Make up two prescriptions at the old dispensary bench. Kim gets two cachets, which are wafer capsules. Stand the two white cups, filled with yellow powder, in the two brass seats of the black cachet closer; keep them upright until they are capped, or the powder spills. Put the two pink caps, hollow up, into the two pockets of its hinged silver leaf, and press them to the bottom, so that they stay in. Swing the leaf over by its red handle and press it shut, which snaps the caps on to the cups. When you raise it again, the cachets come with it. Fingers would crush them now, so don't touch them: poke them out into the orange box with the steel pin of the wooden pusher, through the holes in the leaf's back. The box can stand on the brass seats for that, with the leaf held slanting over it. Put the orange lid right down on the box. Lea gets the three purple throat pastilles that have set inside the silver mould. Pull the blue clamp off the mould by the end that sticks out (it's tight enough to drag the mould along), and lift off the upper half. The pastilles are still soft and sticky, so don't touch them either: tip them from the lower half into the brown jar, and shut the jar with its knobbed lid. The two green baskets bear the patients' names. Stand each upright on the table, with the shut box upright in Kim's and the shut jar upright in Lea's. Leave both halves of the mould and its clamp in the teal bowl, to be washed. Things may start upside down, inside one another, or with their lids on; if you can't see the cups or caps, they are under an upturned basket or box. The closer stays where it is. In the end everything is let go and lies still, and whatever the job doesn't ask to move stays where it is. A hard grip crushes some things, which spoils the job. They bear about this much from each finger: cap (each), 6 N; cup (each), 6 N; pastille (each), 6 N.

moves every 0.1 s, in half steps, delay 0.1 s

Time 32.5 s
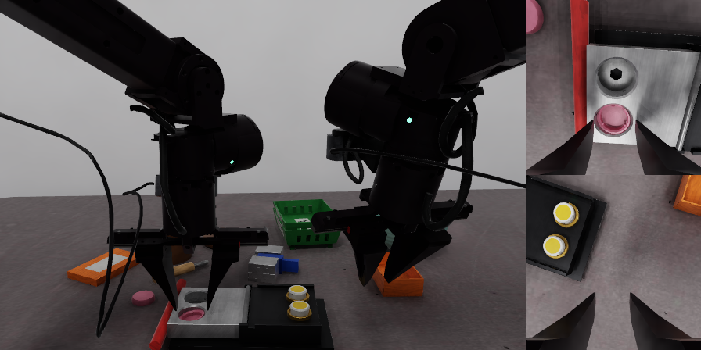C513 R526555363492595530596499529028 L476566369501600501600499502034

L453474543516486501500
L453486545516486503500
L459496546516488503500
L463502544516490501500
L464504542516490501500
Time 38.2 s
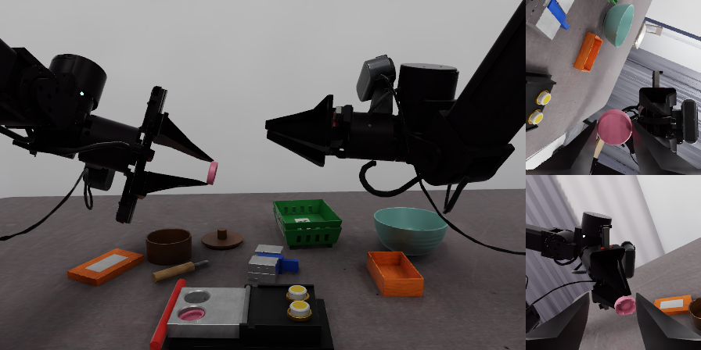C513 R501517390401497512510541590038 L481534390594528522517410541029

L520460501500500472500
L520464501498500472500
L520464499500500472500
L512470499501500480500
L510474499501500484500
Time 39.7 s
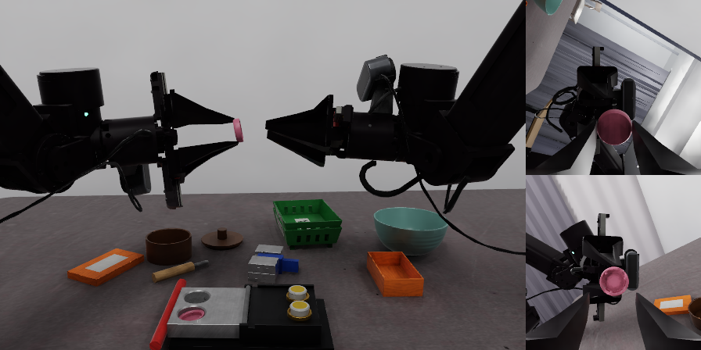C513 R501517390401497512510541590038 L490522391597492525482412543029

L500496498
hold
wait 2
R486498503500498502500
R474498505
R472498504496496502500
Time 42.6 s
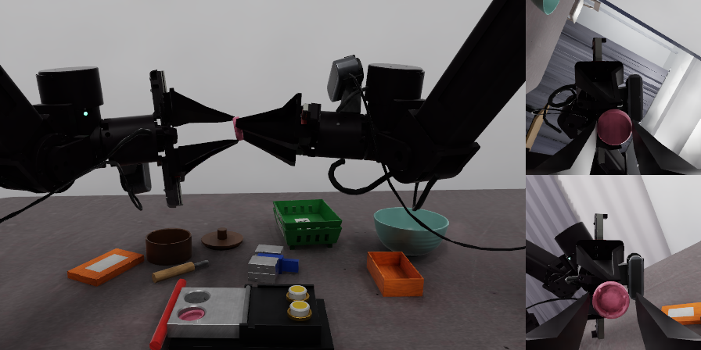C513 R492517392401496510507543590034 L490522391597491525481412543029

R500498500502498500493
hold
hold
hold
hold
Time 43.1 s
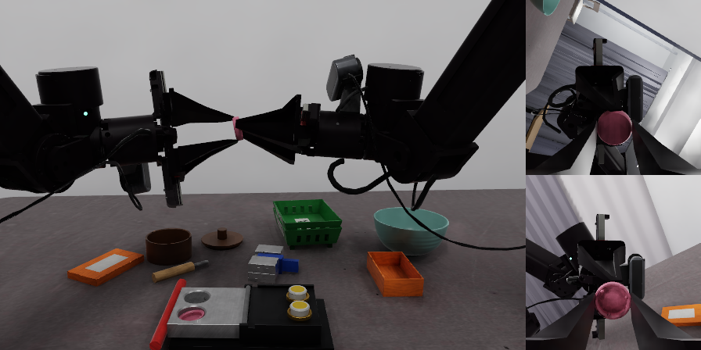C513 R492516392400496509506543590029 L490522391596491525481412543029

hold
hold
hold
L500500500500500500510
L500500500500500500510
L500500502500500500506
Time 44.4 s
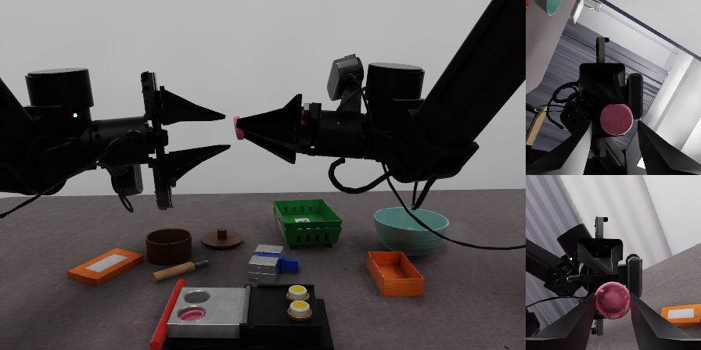C513 R492516392400496509506543590029 L485522390596491525481412543038

R494518494499500486500 L453502489
R491534489498502472500 L450502493
R489538487498502464500 L442498507
R489538487500500466500 L435496518
R493534490500500472500 L441496521
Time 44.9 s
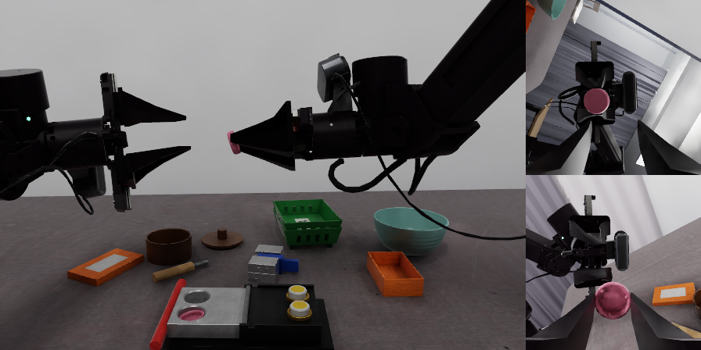C513 R490521391401512510514542589029 L473522390596491525481412543038

R495532490502500472500 L443496525
R493528490502500472500 L440496531
R493526490501500474500 L442496533
R491532487500500470500 L444502531
R491536485500500464500 L444506531
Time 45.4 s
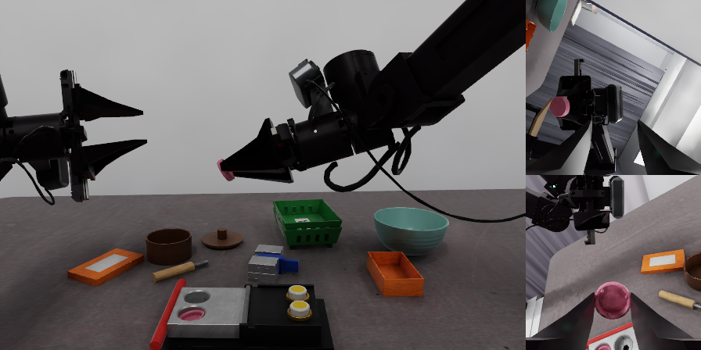C513 R487529388407535510524539589029 L459522398596491525481411542038

R491542485500500460500 L465506518
R491548483498500458500 L488500503
R491548485498500458500
R491546485498500458500
R491546485498500460500
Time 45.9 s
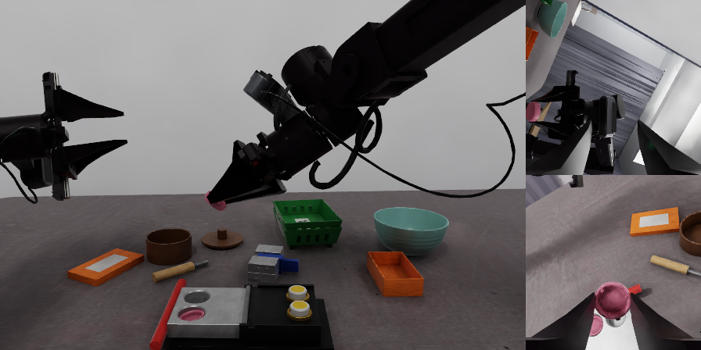C513 R482539385423563510535529589029 L452522401596491524481412542038

R493546486498502460500
R493546486498502460500
R493544488498502458500
R493544488498502458500
R495544486496502460500
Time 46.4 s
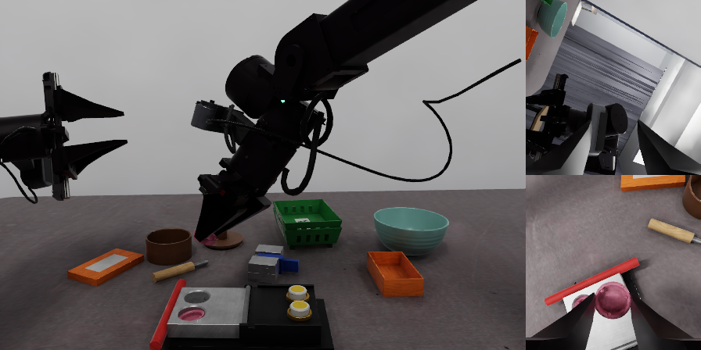C513 R478550382448585510543516589029 L452522401597491524481412542038

R497542486496502462500
R497536488496504468500
R499528490497504474500
R500516494499504484500
R502514496499502488500
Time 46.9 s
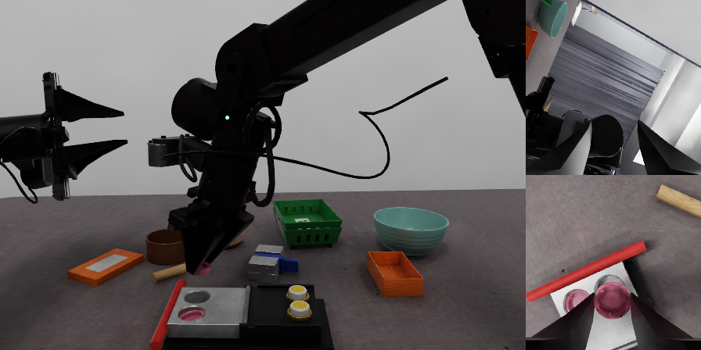C513 R476559379472596509545505589029 L453522401597491524481412543038

R500514496497502488500
R498516494497502486500
R498516494497504486500
R498516494499504486500
R500514494499502488500
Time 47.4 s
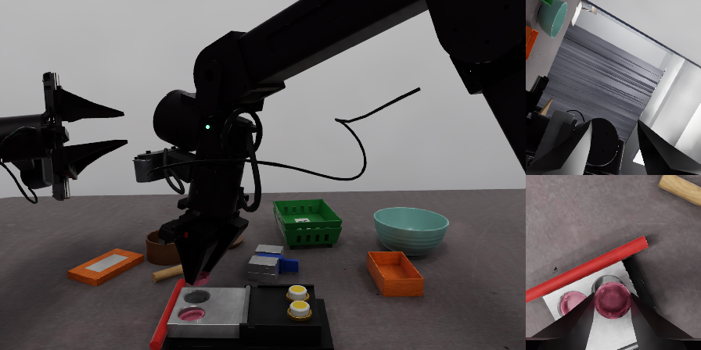C513 R475563379482598509546500589029 L453522401597491524481412543038

R502508494496502492500
R502502496
hold
hold
hold
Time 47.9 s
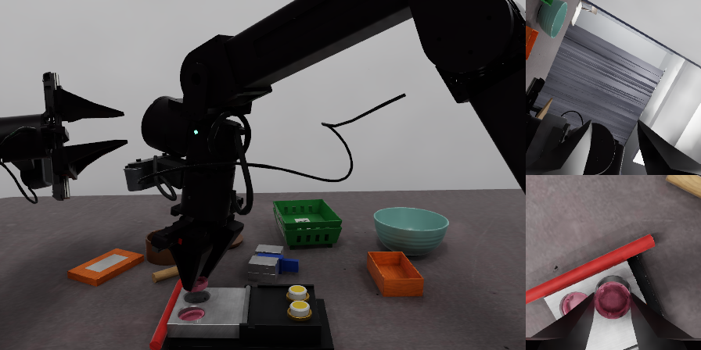C513 R475564378486599509546499589029 L453522401597491524481412543038

hold
hold
hold
hold
R500506500502500504500
R500512500504498506500
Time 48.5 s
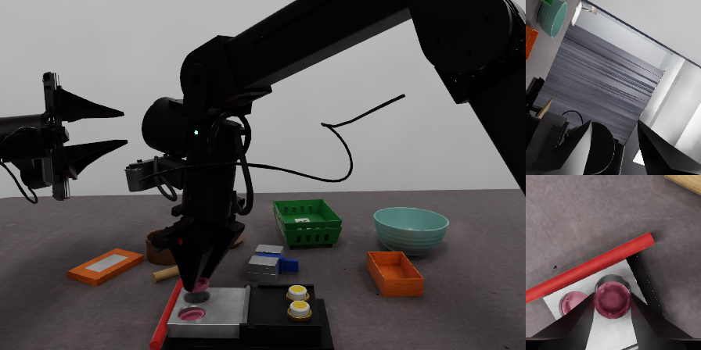C513 R476565378487599508547499588029 L453522401597491524481412543038

R498512502504498508500
R494504504504498508500
R494502504504498506500
R496502502
R496500502
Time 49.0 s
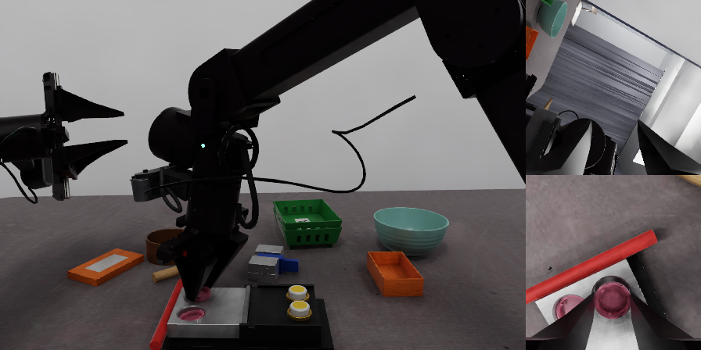C513 R476568378484598509547499588029 L453522401597491524481412543038

R496502502502498502506
R496502502502498502506
hold
hold
hold
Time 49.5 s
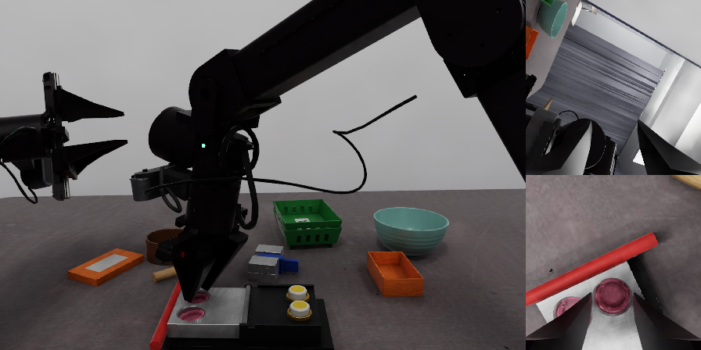C513 R475567378483598510547499588034 L453522401597491524481412543038

hold
hold
hold
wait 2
R500488500
R502478498
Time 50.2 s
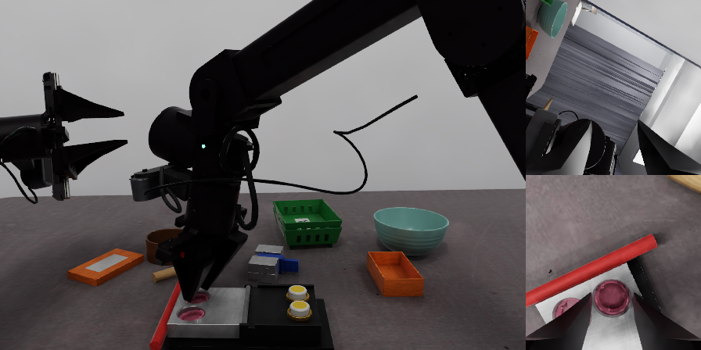C513 R475567379483598510546499589034 L453522401597491524481412543038

R502478498495500488484
R502482496489500479484
R506490492486500469472
R513496487482500465480
R515496487487500475493
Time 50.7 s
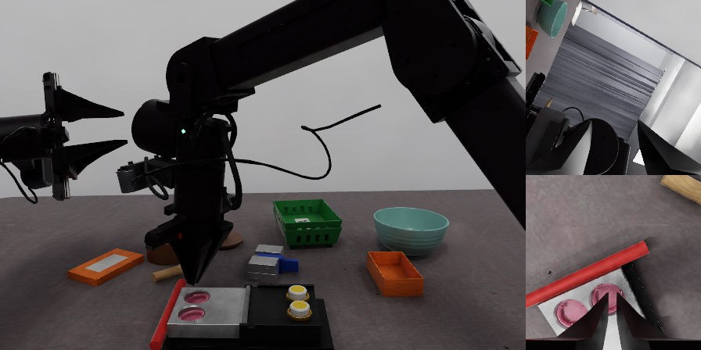C513 R474565380494600506546497589003 L453522401597491524481412543038

R517496487493502488500
R510508493496502494500
R504520496
R504526496
R502524498
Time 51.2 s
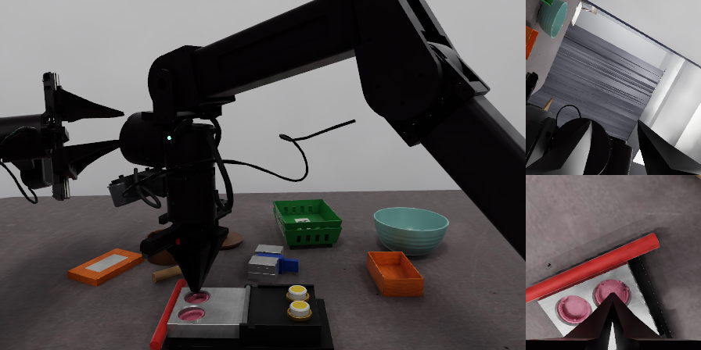C513 R475568379503600502544497590000 L453522401597491524481412543038

R500516498
R502514498
R502514498
R502514498
R502514498
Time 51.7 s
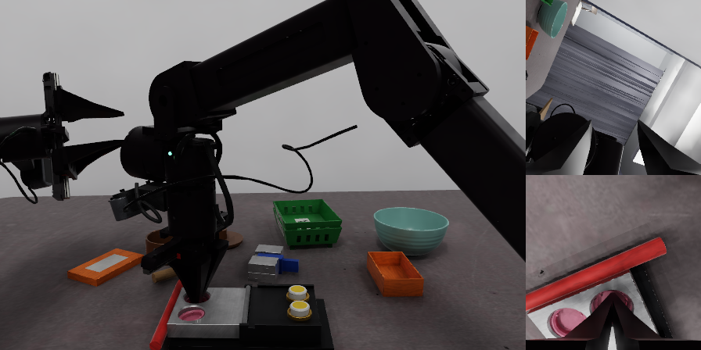C513 R475571379502600502544497590000 L453522401597491524481412543038

R502512498
R502512498
R502512498
R502512498
R502512498
R502494498
R502478498
R503468488
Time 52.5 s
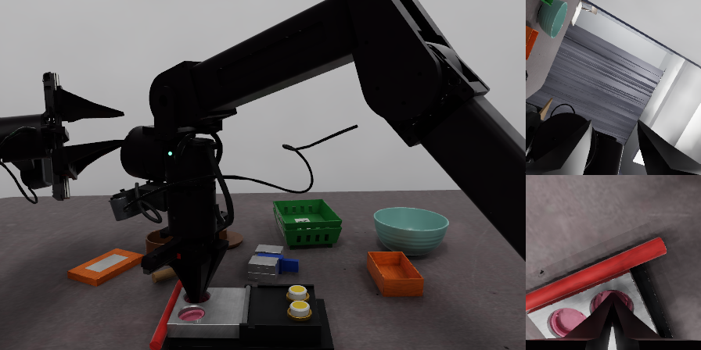C513 R475571379502600502544497590000 L453522401597491524481412543038

R505464478
R506472462
R503480452
R501494454
R498504464
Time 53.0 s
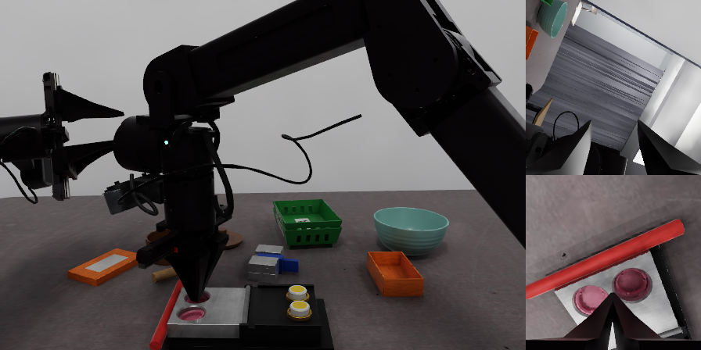C513 R475568372504600501544497590000 L453522401597491524481412543038

R497508482
R498512496
R500510500
R502510500
R502510500
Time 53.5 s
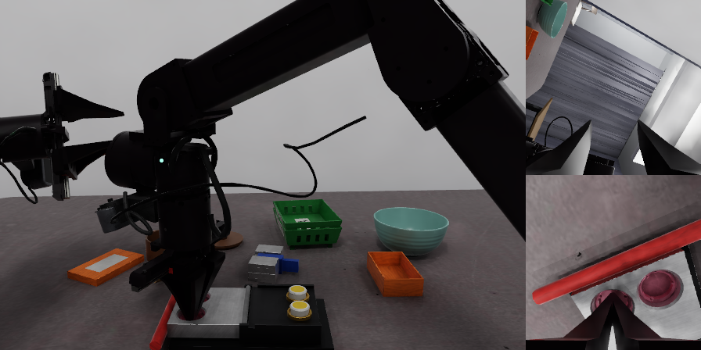C513 R474571369503600502544497590000 L453522401597491524481412543038

R502514500
R502514500
R502512500
R502512500
R502512500
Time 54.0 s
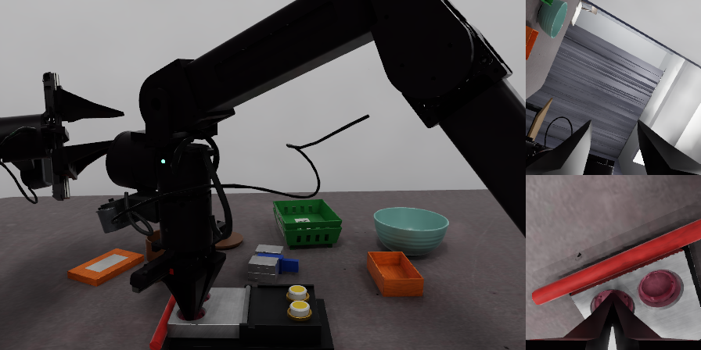C513 R474571369502600502544497590000 L453522401597491524481412543038

R502512500
R502512500
R502494500
R502478500
R504464498498502500514
R506454496498502500508
R506452496498502498524
R504452496498502500519
R506468494498502498511
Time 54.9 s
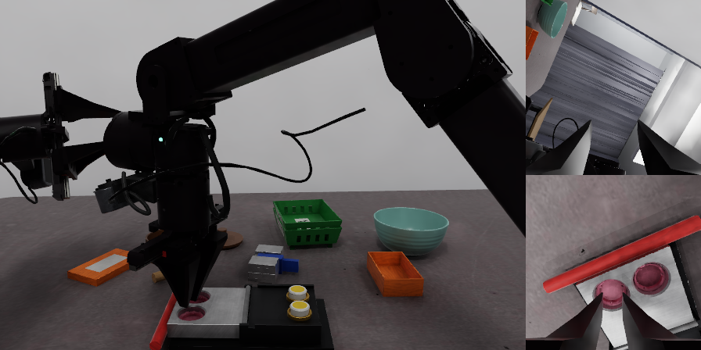C513 R474565370502600503544497590021 L453522401597491524481412543038

R508482492
R506488494
R504490496
R504490496
R504490496
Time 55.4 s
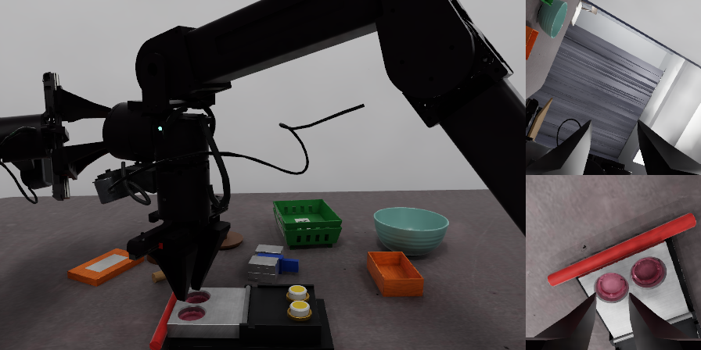C513 R474563369503600502544497590027 L453522401597491524481412543038

R504492496
R502494498
R500494498
hold
hold
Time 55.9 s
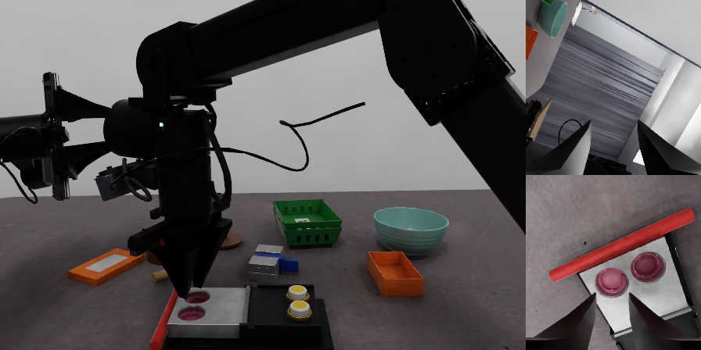C513 R475562369503600502545497589027 L453522401597491524481412543038

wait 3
R494500494504516502500
R491502487506532504500
R489502487510542507500
R487502489510546507500
R488502491512546507500
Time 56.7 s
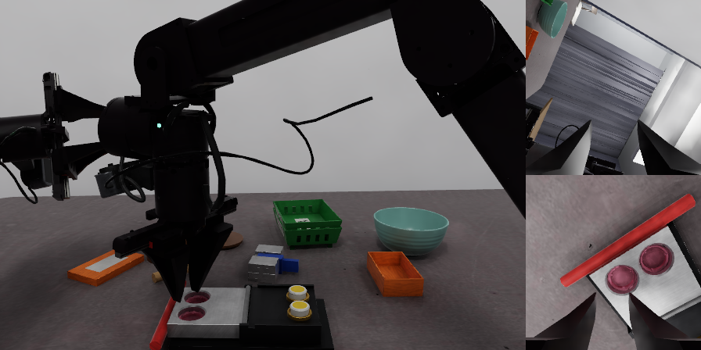C513 R474562366501600504561496579027 L453522401597491524481412543038

R488502491512546507500
R488502493512546505500
R488502493512546505500
R490502491512546505500
R490502491512546505500
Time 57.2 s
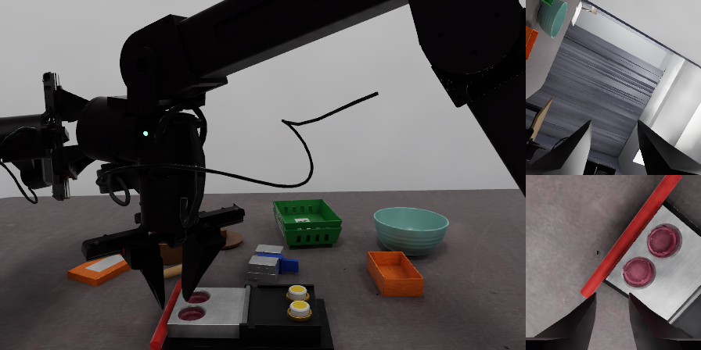C513 R471562364500599511584494553027 L453522401597491524481412543038

R490502493512548507500
R492504494512546505500
R496502500510530503500
R496502502510528503500
R496504500510532503500
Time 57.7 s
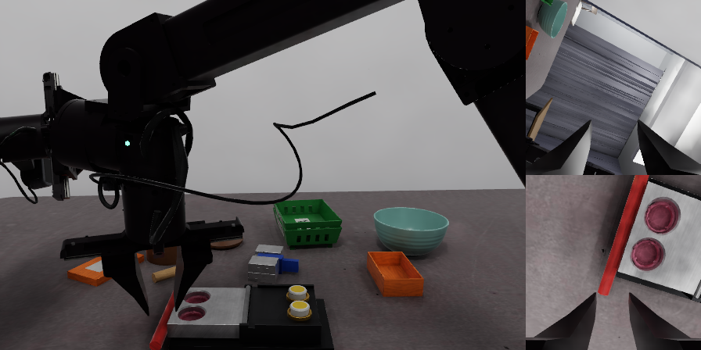C513 R469562361500599517597495525027 L453522401597491524481412543038

R496506500510530501500
R496508500510530501500
R496512500510534501500
R500512500510530501500
R504510504508518498500
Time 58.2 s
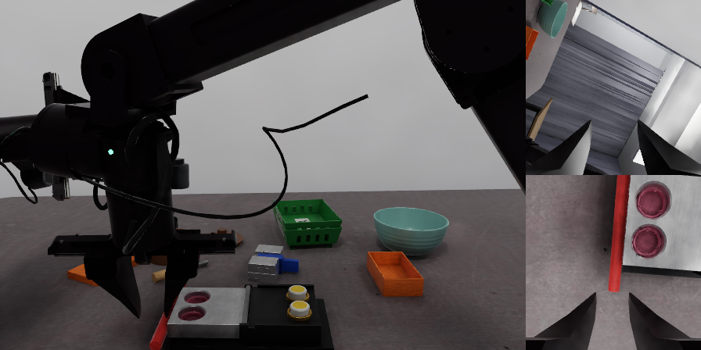C513 R468562359501598522600498502027 L453522401597491524481412543038

R506508508506506496500
R506506508
R504506508
R504506508
R504506506
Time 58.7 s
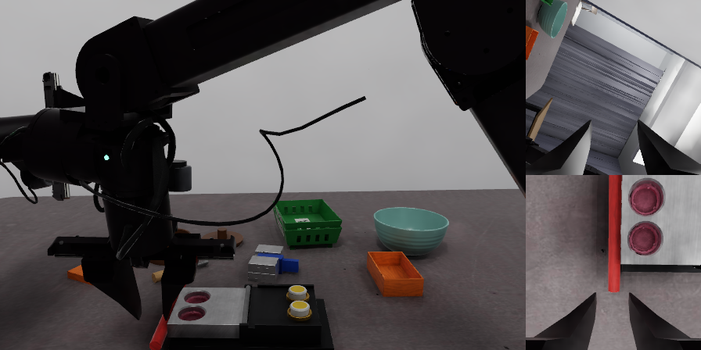C513 R468562359503597523600498497027 L453522401597491524481412543038

R502502504
hold
hold
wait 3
R502520504
R502540508
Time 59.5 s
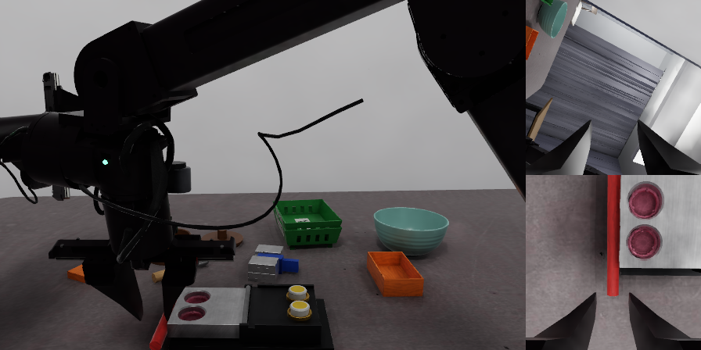C513 R469563360504597525600497497027 L453522401597491524481412543038

R500544508
R496536508
R494522506
R496516504
R498508502
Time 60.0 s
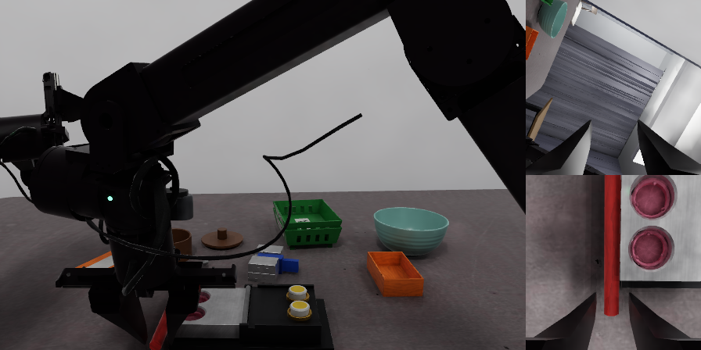C513 R469571362504597525600496497027 L453522401597491524481412543038

R500504500
R500502500500500502473
R500502500500500502473
R498498500500500502486
R500498500500500500489
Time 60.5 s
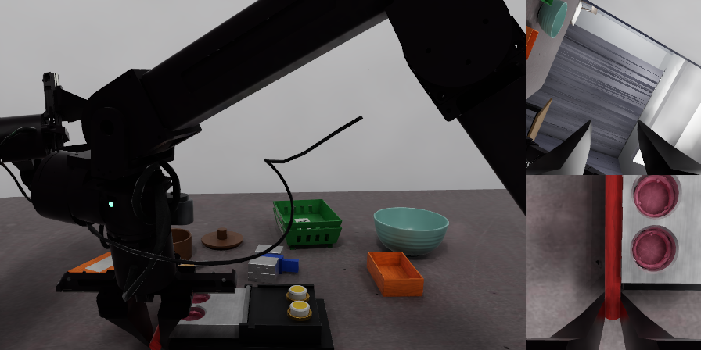C513 R469572361504597524600497497012 L453522401597491524481412543038

R500500500500500500488
R500498500500500500488
R502474500
R504448500
R514428501
R524420499
R540426498
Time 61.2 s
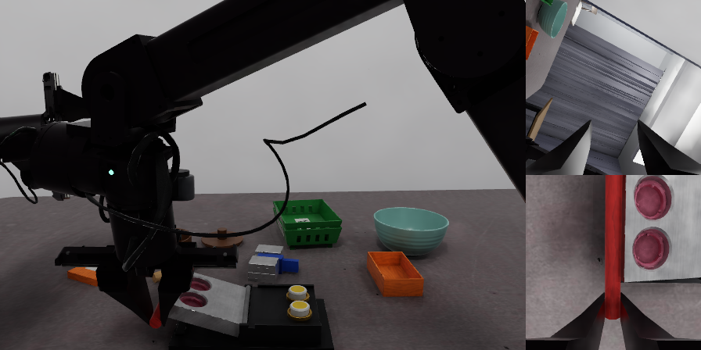C513 R470561361503597524600497497012 L453522401597491524481412543038

R550432499
R560442497
R566452498
R574466498
R578476498
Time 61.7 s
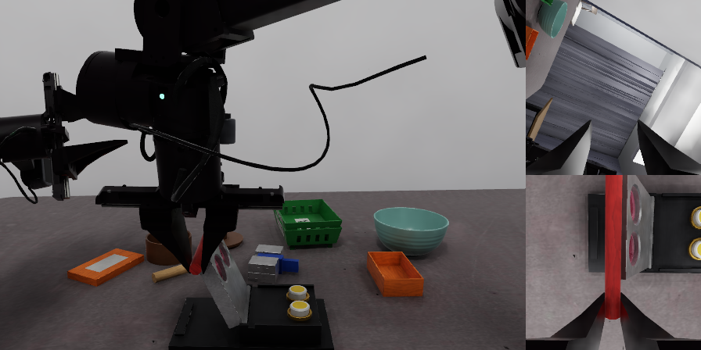C513 R482549361502597524600498497012 L453522401597491524481412543038

R580492499
R578504498
R572518498
R566526500
R554538499
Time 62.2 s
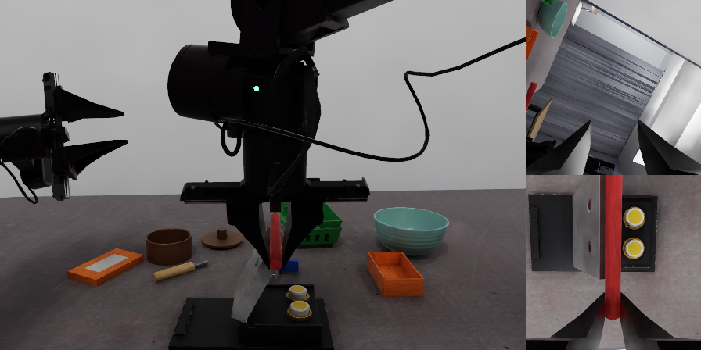C513 R502549360505597524600495497012 L453522401597491524481412543038

R546542499
R524526501
R514524501
R516530501
R512524501
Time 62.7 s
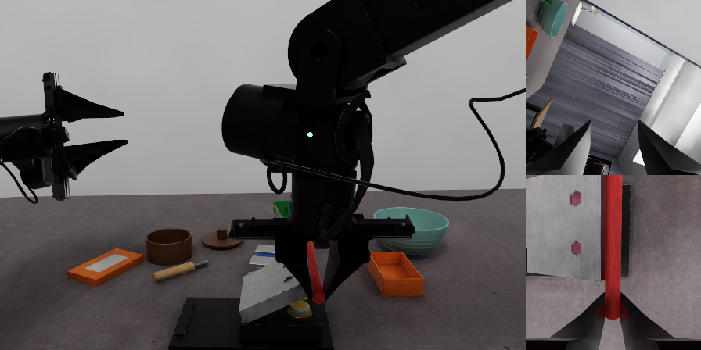C513 R512560360505597524600496497012 L453522401597491524481412543038

R506516500
R506514500
R506518500
R504516500
R502510500
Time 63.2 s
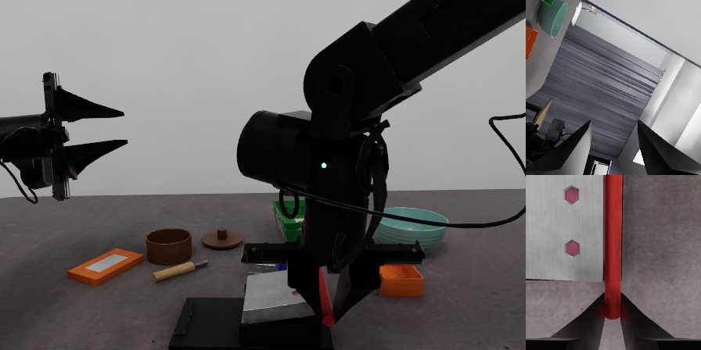C513 R514564360504597524600497497012 L453522401597491524481412543038

R502510500
R502512500
R502512500
R502508500
R500510500
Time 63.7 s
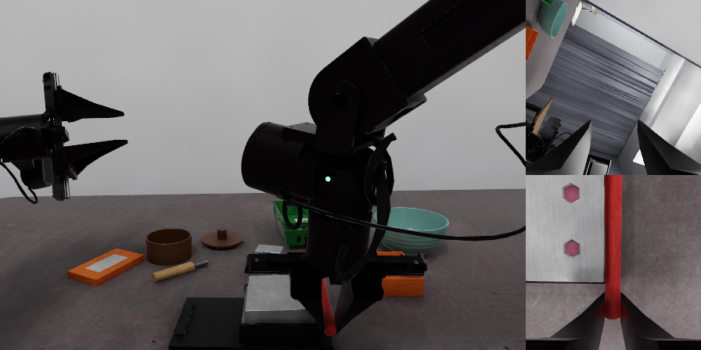C513 R514567360503597524600498497012 L453522401597491524481412543038

R500510500
R500506502
R500506502
R500506500
R500506500
R500506502
R500506502
R500506500
R500506500
R500506502
R500506502
R500506500
R500506502
R500506502
R500506500
R500506500
R500506502
R500506502
R494480502
R488454501
R474432501
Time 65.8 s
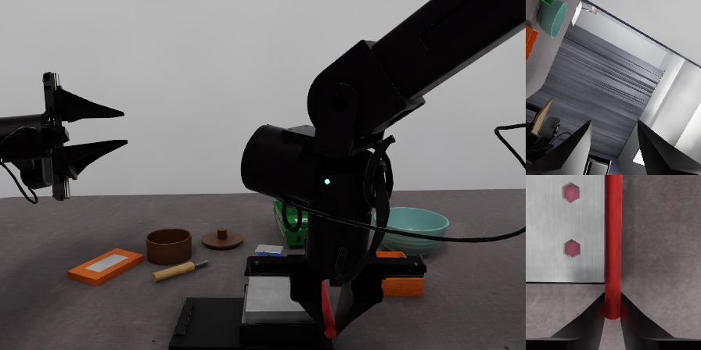C513 R514566360504597524600497497012 L453522401597491524481412543038

R462424502
R448430503
R438440502
R430454502
R424464504
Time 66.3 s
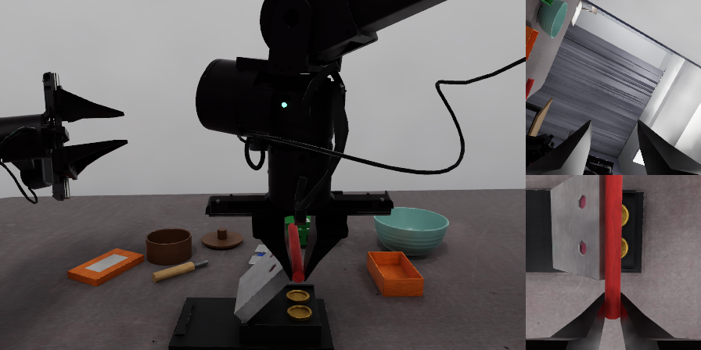C513 R502549360505597524600496497012 L453522401597491524481412543038

R448480503
R446494503
R436498504
R448500503
R452512503
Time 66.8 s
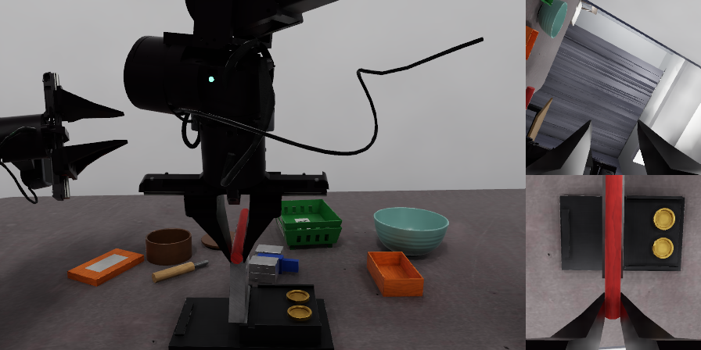C513 R489547361503597524600498497012 L453522401597491524481412543038

R442520503
R454518503
R462526504
R456536504
R464532502
